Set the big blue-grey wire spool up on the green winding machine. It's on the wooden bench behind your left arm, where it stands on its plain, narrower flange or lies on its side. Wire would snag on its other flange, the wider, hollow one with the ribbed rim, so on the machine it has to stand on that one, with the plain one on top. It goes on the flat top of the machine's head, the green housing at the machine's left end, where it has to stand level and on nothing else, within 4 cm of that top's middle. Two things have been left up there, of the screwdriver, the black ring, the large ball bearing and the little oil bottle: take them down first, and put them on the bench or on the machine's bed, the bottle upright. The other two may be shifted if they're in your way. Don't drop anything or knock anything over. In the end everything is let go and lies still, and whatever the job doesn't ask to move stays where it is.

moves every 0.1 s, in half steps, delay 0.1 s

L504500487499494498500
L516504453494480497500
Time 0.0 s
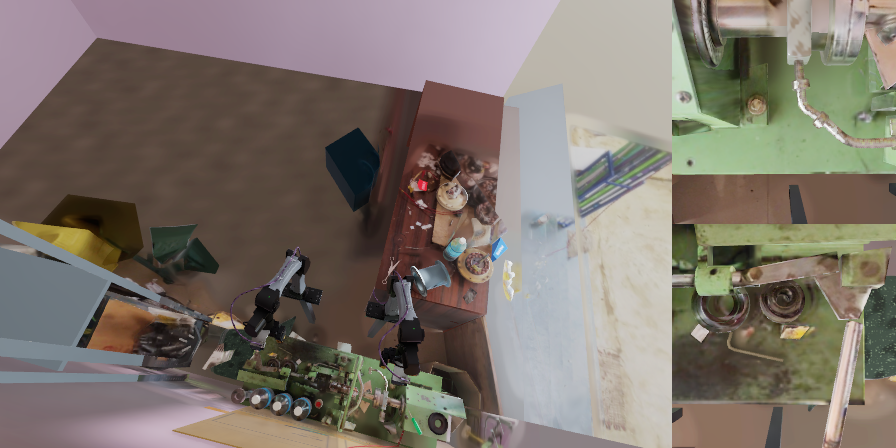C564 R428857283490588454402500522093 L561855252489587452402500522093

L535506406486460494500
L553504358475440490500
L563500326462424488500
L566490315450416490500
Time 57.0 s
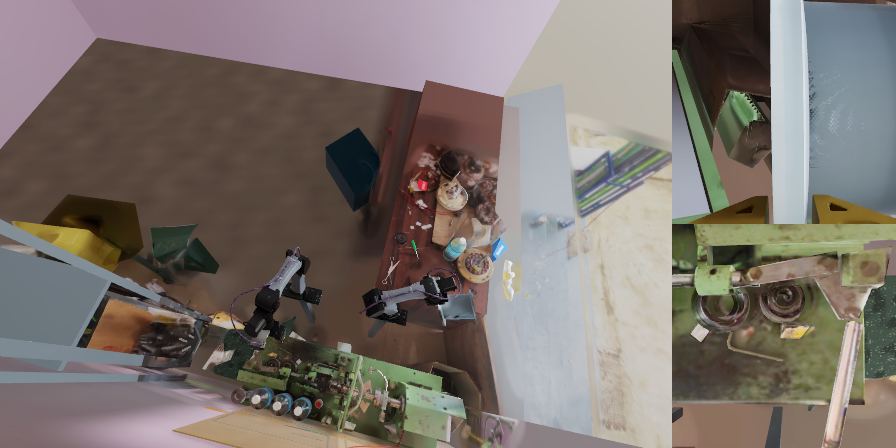C564 R428857283490588454402500522093 L622884325542590488591458503010

L548424423481528447491
L548416419480530443491
L546420427481526447491
L542412420478530444491
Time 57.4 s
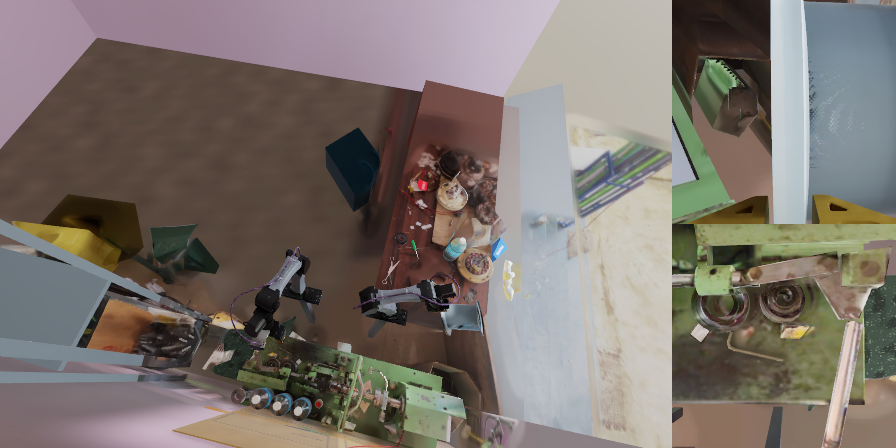C564 R428857283490588454402500522093 L624881315550584477585448495010

L540404416477530442491
L537408424478528444491
L534400417475532443491
L529394413472532440491
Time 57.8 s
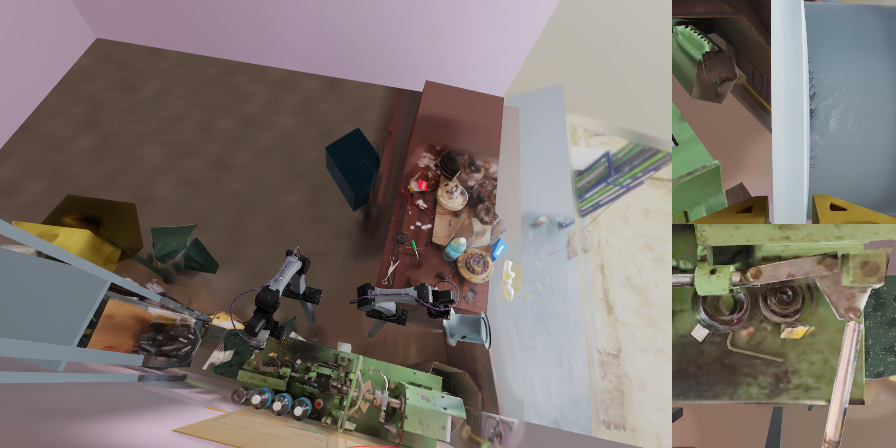C564 R428857283490588454402500522093 L625877306555576466579439491010

L529398422475530443491
L522388412470534441491
L519378407466536439491
L510368393462544434491
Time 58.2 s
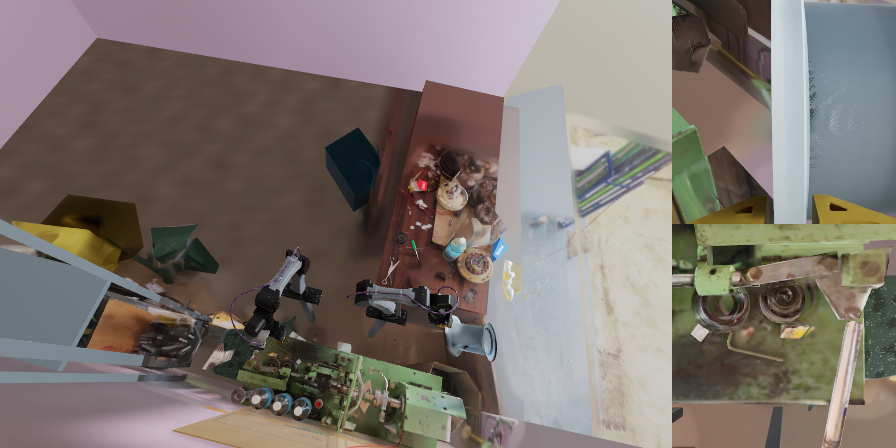C564 R428857283490588454402500522093 L626874296557568454571431486010

L510376414467536440491
L505368414464536440491
L499362411462538439491
L497374425466532443491
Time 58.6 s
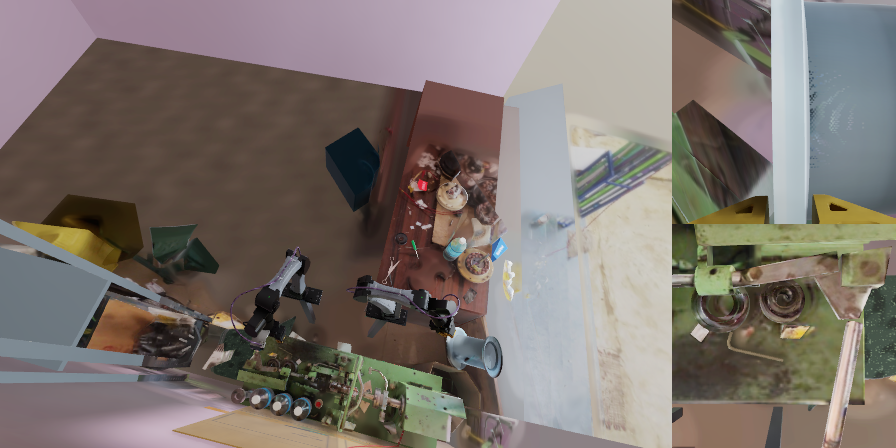C564 R428857283490588454402500522093 L625868284556557439562423484010

L487366419463536441491
L482360417460536440491
L485368431462532443491
L479362430459534442491
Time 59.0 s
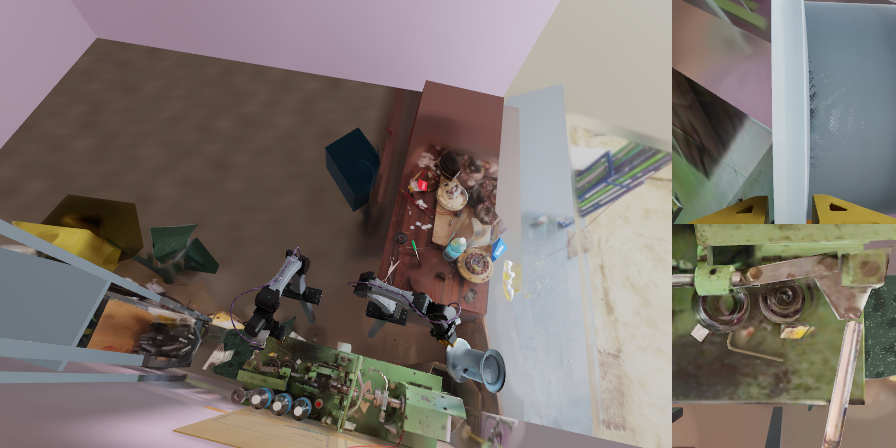C564 R428857283490588454402500522093 L622864274550547427553417482010

L485368445461528446491
L472362433460534444491
L461356421455540442491
L467368436459534447491
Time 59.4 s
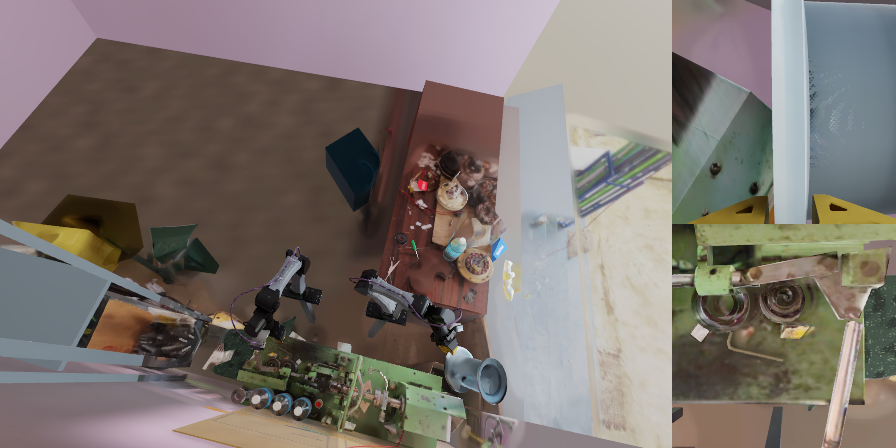C564 R428857283490588454402500522093 L620859266546537419544411485010

L475378452462526452491
L472378449461528450491
L460374435457534448491
L459376438458534450491
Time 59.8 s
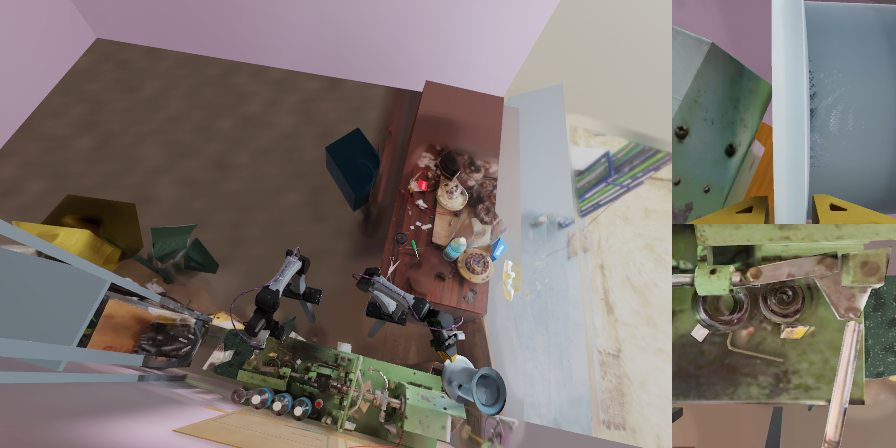C564 R428857283490588454402500522093 L616855258538528412536408487010

L451374435455536447491
L445372434449538445491
L448376443453534448491
L442380440450536447491
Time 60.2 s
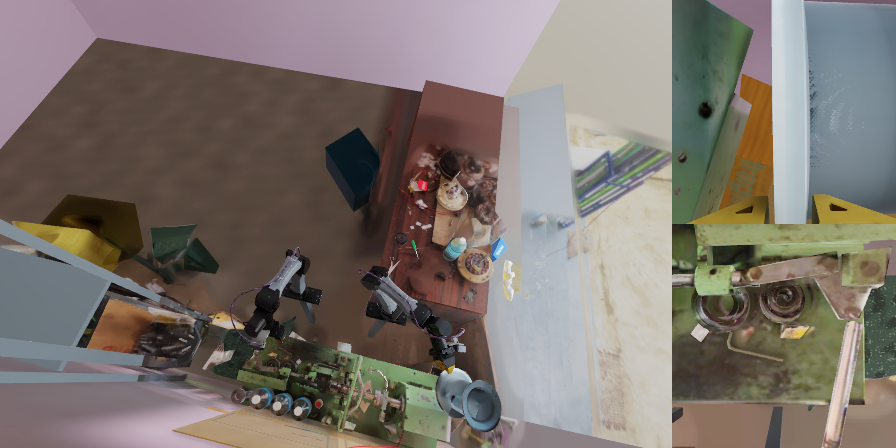C564 R428857283490588454402500522093 L611853247525519405528405488010

L438382440449536445491
L440386445450532447491
L437400447450532447491
L435406448448532443491
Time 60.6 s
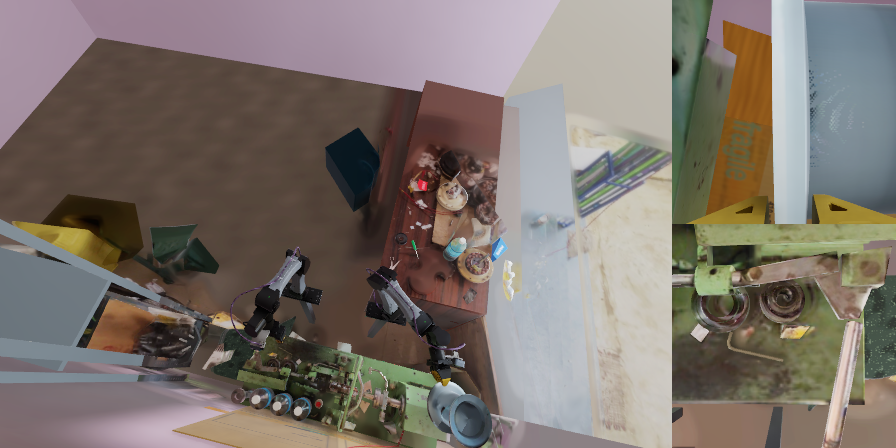C564 R428857283490588454402500522093 L604853237512511401520402492010

L437410452449530445491
L440428457450528447491
L446440465449524450491
L459452481451518453491
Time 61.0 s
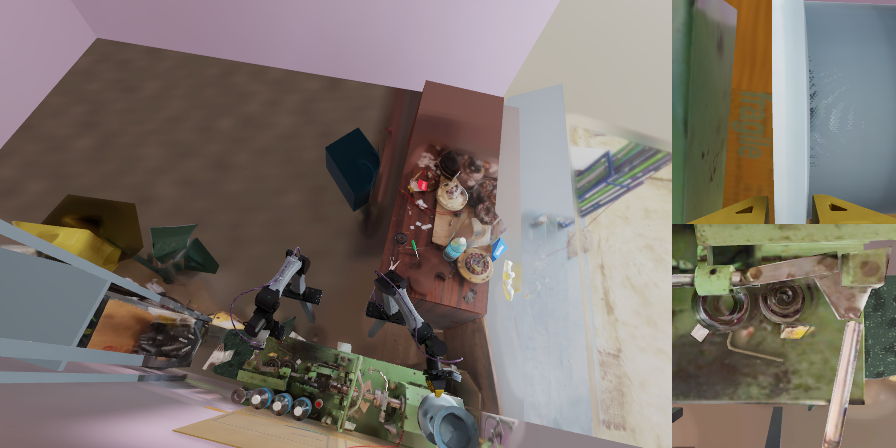C564 R428857283490588454402500522093 L598859228501506400511401494010

L468458494455514460491
L476454506460510467491
L479448507465508471491
L480452506469508475491
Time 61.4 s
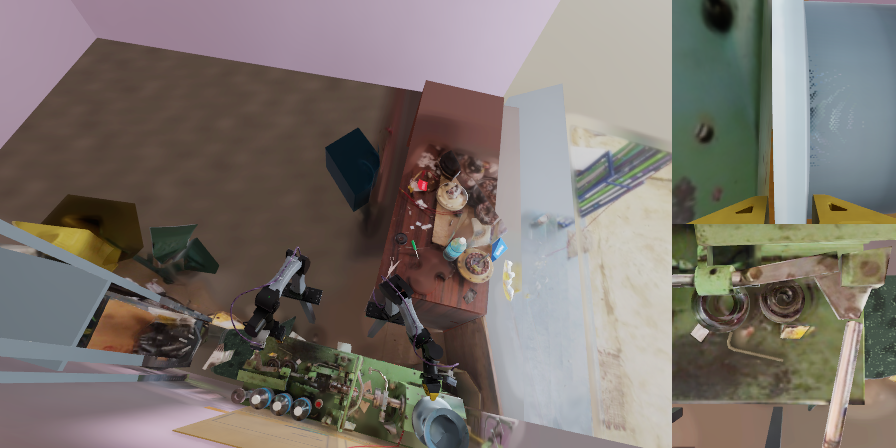C564 R428857283490588454402500522093 L596867226498503400506400497010

L481460503476508481491
L482468500483508484491
L482474500486508487491
L482478500487508489491
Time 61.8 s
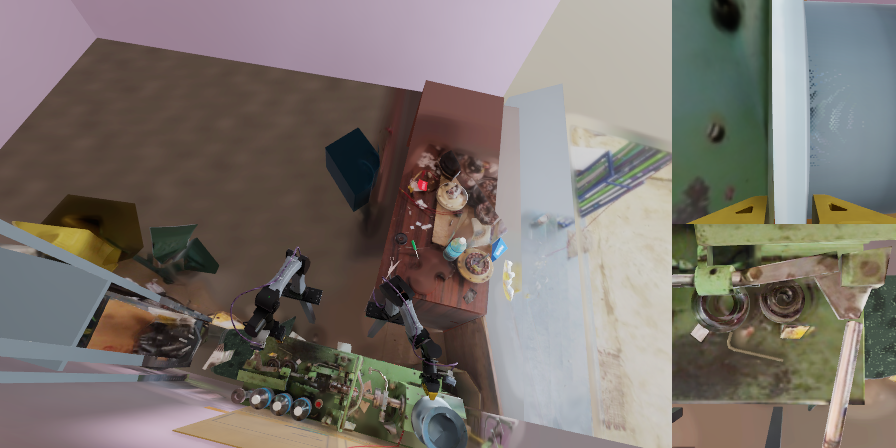C564 R428857283490588454402500522093 L596868226498501400504400498010

L482484500491508491491
L482486500491508491491
L482490500495508494491
L484496499495508496491
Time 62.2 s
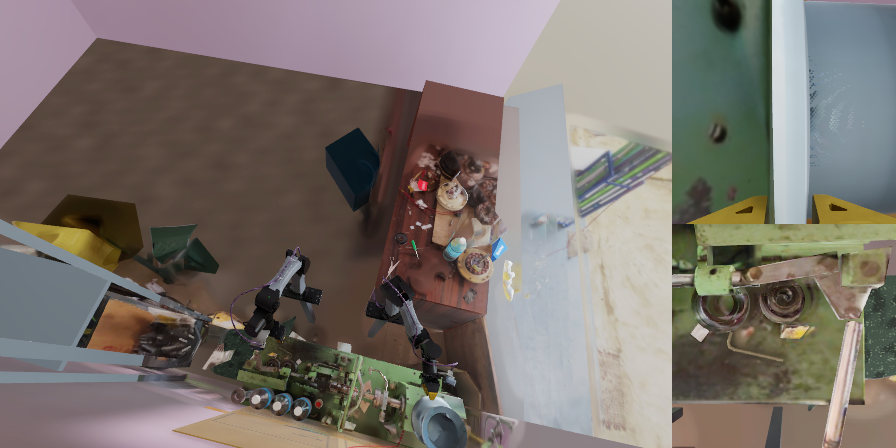C564 R428857283490588454402500522093 L596868226498501400503400499010

L484502499498508496491
L484502499498508496491
L484502499498508496491
L484502499498508496491
L484502499498508496491
L484500499499508498491
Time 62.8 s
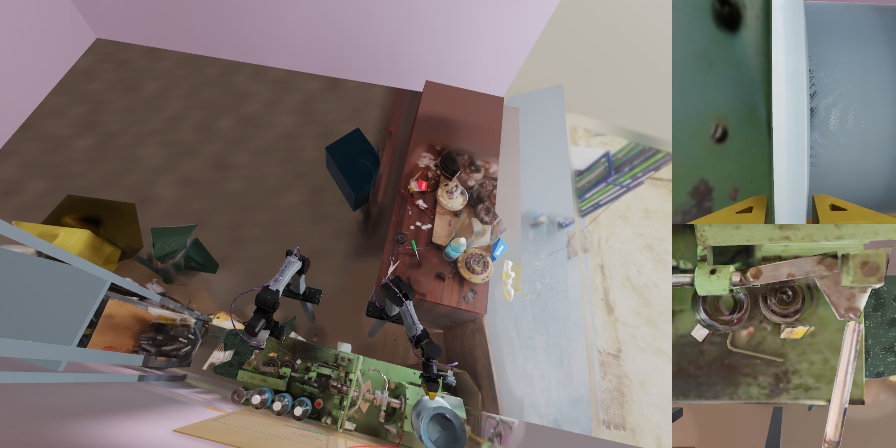C564 R428857283490588454402500522093 L596868226498501400502400499010

L484500499499508498491
L484500499500508500491
L487500500498506501491
L493498499
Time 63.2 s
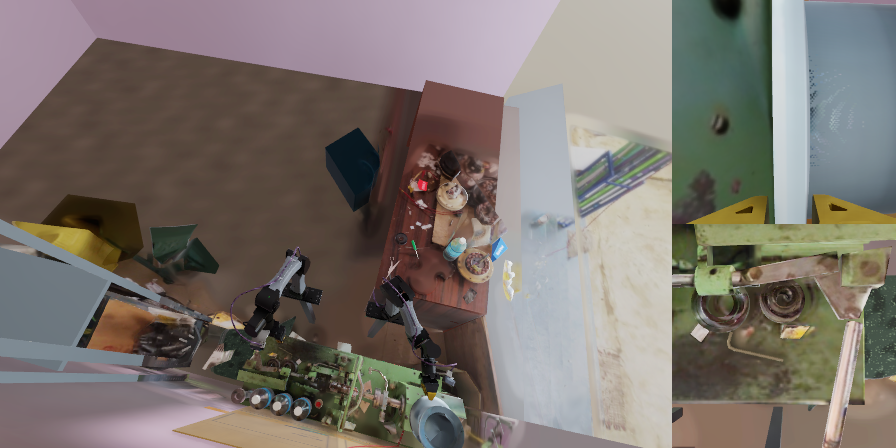C564 R428857283490588454402500522093 L595869226495501400501400499010

hold
hold
hold
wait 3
L502498499500500500534
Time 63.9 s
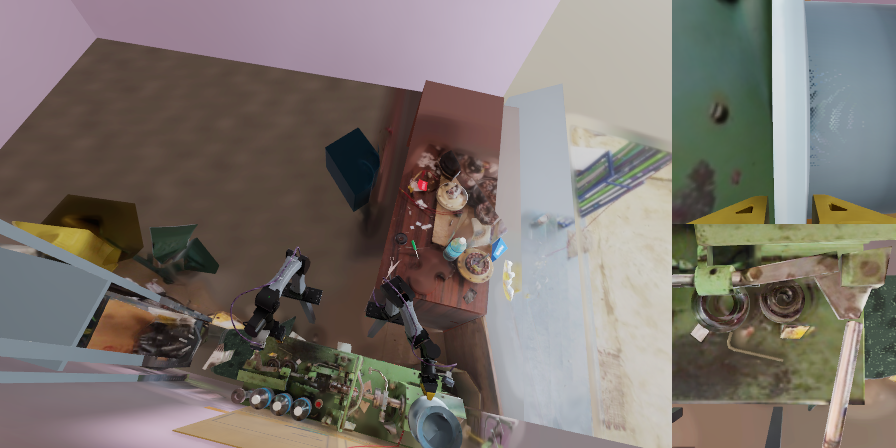C564 R428857283490588454402500522093 L594869226494500400501400500010

L503498501500500500534
L503496501499498498524
L507496501
L507498501
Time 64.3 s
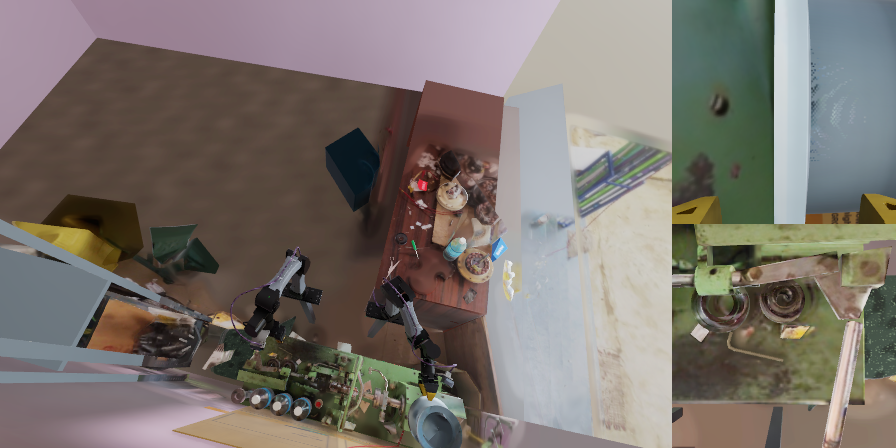C564 R428857283490588454402500522093 L593869226493500400502400500042

L507498501
L507498501
L507498501
L505498502
L504498500
L504498500
L504498500
L504498500
L504498500
L504498500
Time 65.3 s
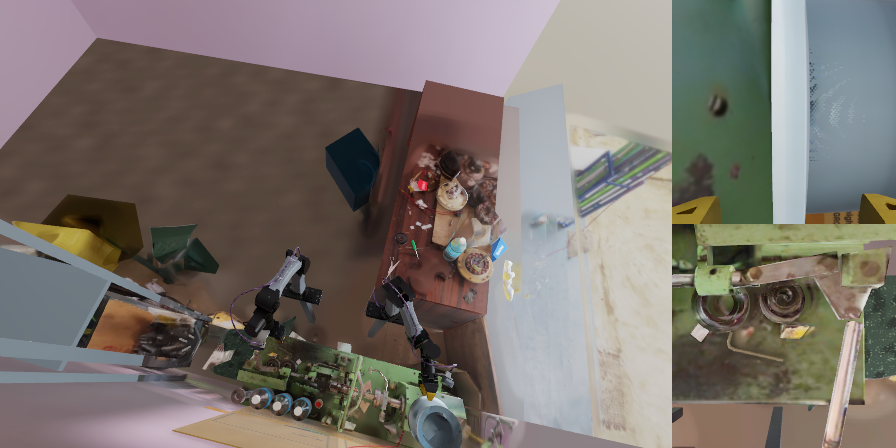C564 R428857283490588454402500522093 L593869226493500400501400500042

L503498501
hold
L503500505
L502502512
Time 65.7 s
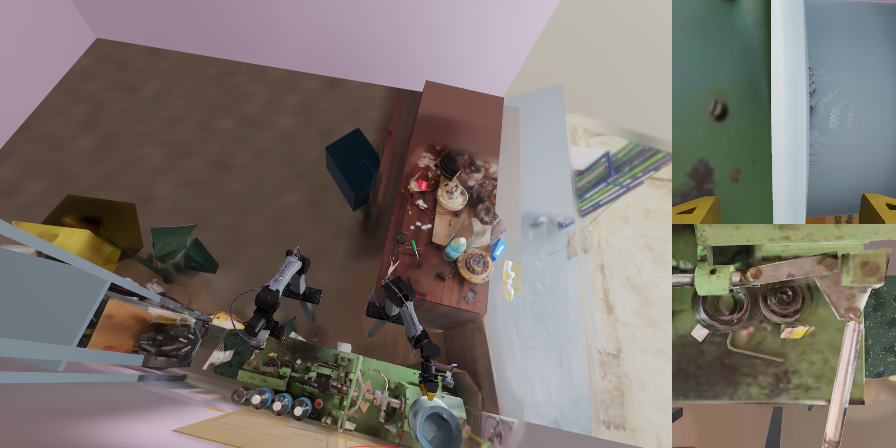C564 R428857283490588454402500522093 L594869226494500400501400500042

L501506524
L498508535
L501506545
L499500546
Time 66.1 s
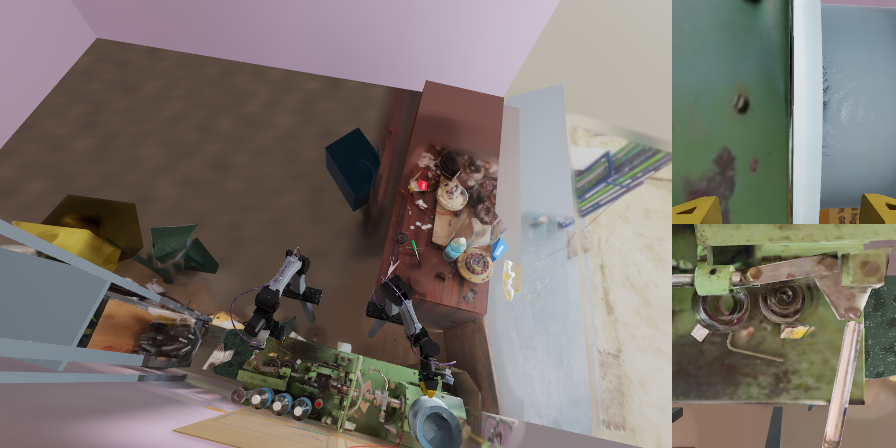C564 R428857283490588454402500522093 L595870230497502400502400498042

L492496540497508499500
L486498534498512501500
L484500526498512501500
L483502524500512500500
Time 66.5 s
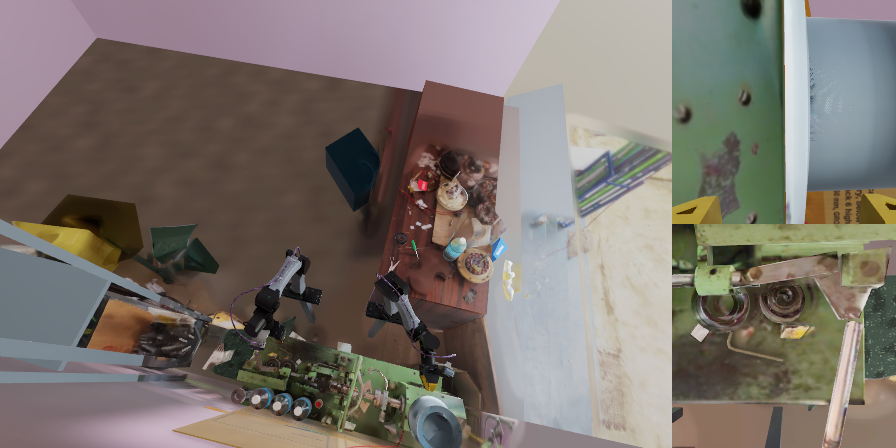C564 R428857283490588454402500522093 L597870235499500400501400500042

L483502524501512502500
L485500523498510501500
L485500523498510501500
L485504519498510501500
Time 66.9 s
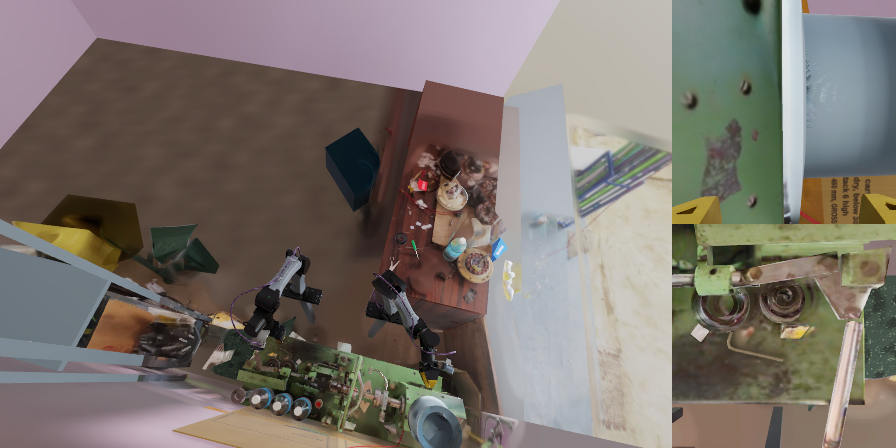C564 R428857283490588454402500522093 L597870238498501400501400499042

L485500515498510501500
L485500510498510501500
L486500507498510501500
L486500507498510501500
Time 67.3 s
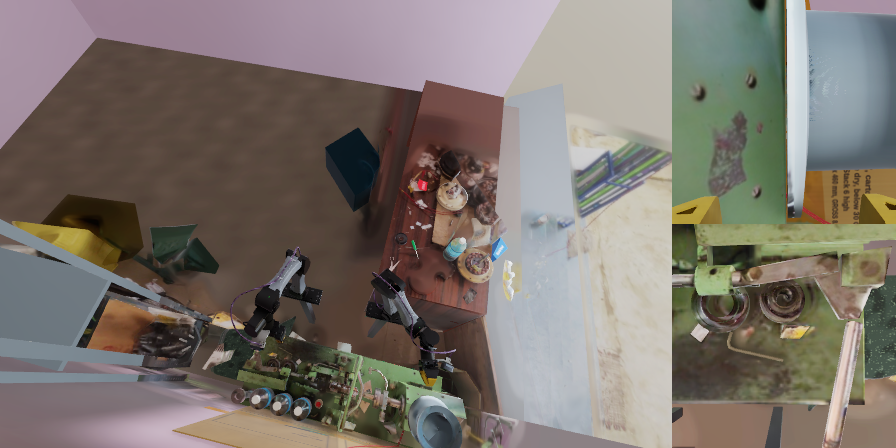C564 R428857283490588454402500522093 L596870239498501400501400499042

L486500507498510501500
L488498506498508501500
L491494505498506501500
L496492502
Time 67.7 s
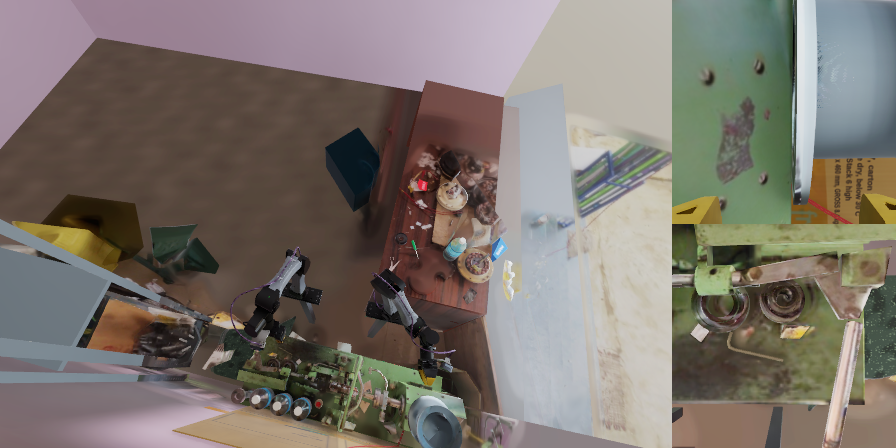C564 R428857283490588454402500522093 L595870240494501400502400499042

L498494501
hold
hold
hold
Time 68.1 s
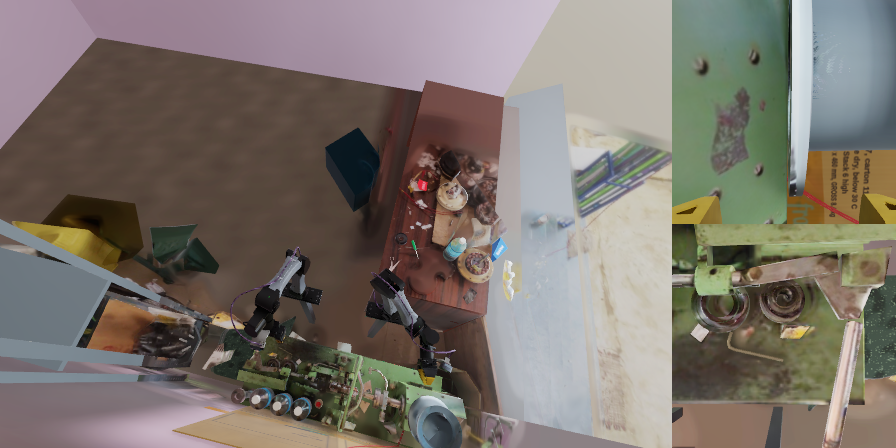C564 R428857283490588454402500522093 L594870240493501400502400499042

L502496499
L502496499
hold
hold
